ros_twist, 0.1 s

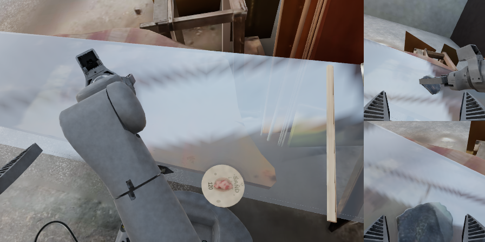R 605 219 28, 52 50 -69, 69 -72 0, 119. L 354 265 161, 93 2 -37, 14 -94 32, 119. Camera 287 -126 544, 43 21 -88, 23 -97 -12

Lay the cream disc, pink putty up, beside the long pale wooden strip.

right_twist: {linear: {x: -0.052, y: -0.093, z: 0.101}, angular: {x: -0.01, y: -0.01, z: -0.18}}
right_gripper: {position: 0.120}
left_twist: {linear: {x: 0.000, y: 0.000, z: 0.000}, angular: {x: 0.00, y: 0.00, z: 0.00}}
left_gripper: {position: 0.119}
